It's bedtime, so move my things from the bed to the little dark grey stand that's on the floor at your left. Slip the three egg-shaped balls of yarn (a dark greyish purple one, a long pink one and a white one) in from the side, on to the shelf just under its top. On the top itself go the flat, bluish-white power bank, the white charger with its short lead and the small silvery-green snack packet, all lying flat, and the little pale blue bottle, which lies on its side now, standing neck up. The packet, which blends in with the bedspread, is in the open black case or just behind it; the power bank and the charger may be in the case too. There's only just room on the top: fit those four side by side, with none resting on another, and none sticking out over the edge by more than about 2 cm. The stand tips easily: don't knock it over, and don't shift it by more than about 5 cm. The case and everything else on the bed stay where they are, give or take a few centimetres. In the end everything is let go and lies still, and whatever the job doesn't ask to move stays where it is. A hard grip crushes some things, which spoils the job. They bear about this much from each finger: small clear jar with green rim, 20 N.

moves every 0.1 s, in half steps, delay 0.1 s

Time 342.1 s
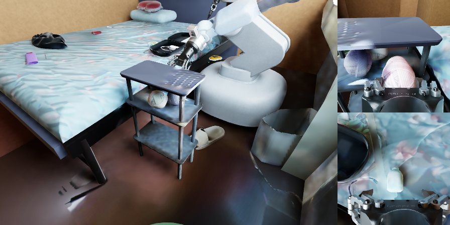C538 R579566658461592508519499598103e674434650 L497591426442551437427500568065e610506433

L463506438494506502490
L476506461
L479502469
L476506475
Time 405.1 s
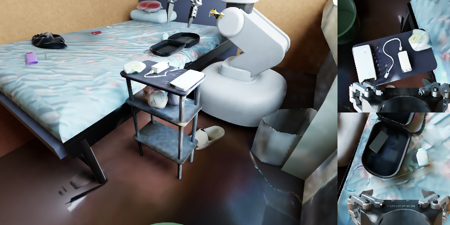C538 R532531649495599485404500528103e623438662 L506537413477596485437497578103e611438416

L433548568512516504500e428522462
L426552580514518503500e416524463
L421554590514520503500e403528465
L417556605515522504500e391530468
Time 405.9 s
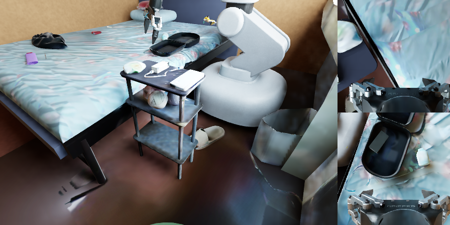C538 R532531649495599485404500528103e623438662 L475557454471595511465478591103e571448405

L434550659511534505500e351526520
L441546664509536506500e347522535
L449542673508538509500e347518549
L461538672507540510500e351512566
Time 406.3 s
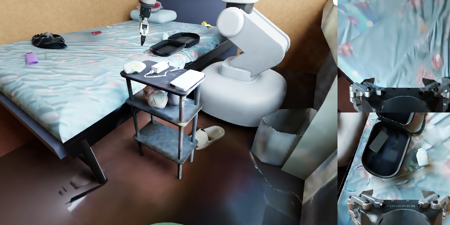C538 R532531649495599485404500528103e623438662 L462566488471592526490470595103e541453410

L471534677507542510500e354504581
L479528674506542513500e361500595
L491526674505544514500e372494610
L498518666501546516500e382484622
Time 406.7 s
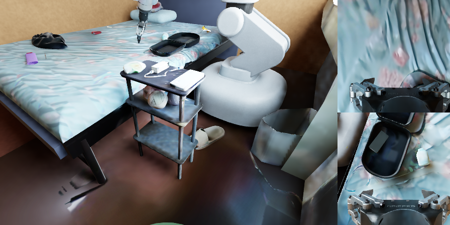C538 R532531649495599485404500528103e623438662 L457572526474588540521465591103e512454427

L504510665502548518500e398480631
L515510657502548518500e413474638
L521506648501548519500e426470643
L529504638500548522500e443466646
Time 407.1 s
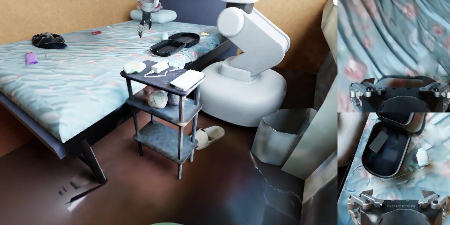C538 R532531649495599485404500528103e623438662 L461573560479584550554467577103e492450453

L534500632500550522500e457464646
L539500621499550520500e473462645
L538496612499548520500e487462640
L541496598499546520500e498462632
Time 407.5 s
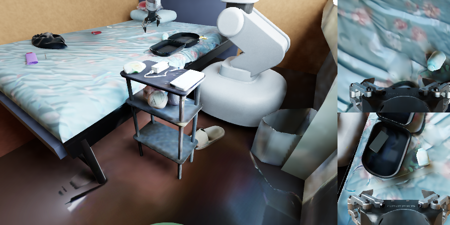C538 R532531649495599485404500528103e623438662 L470573587487581558582476552103e484443482

L542494590499544520500e510464624
L542494578499542520500e519466616
L540494569498540518500e525468607
L538496559499536516500e528472594
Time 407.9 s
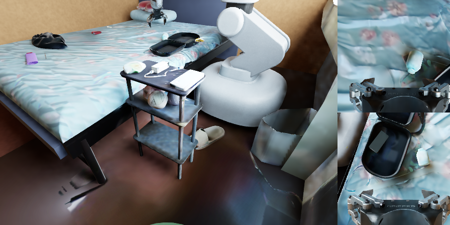C538 R532531649495599485404500528103e623438662 L481572605495579561596488524103e486436506

L533496552497532514500e531476583
L530498540497530514500e530480572
L525496534498526511500e528482558
L519498524498518508500e523486545
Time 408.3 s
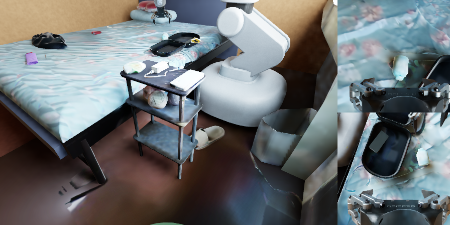C538 R532531649495599485404500528103e623438662 L489571614502580560600497501103e491431522

L511496519500512507500e517490532
L507498510501508504500e511494519
L501500504e506498508
hold
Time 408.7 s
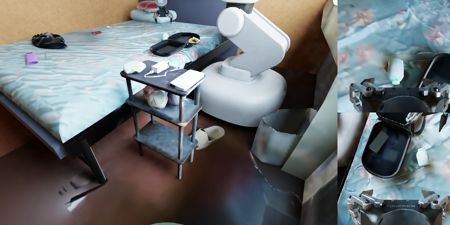C538 R532531649495599485404500528103e623438662 L492571617503580560600501493103e495430528

hold
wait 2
L500518510498500501492
L501536519498500501492
L502554528499500498491e483568500
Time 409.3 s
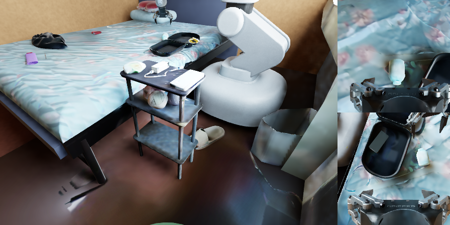C538 R532531649495599485404500528103e623438662 L492573618503580559600502493099e495432530

L501562533499500498495e478584493
L498540526
L500540529
L498550533e495568503
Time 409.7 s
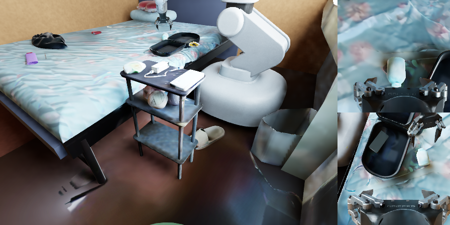C538 R532531649495599485404500528103e623438662 L492583624504581559600501493093e492444530

L504542524e492562491
L500534522
L496530527
L501534523
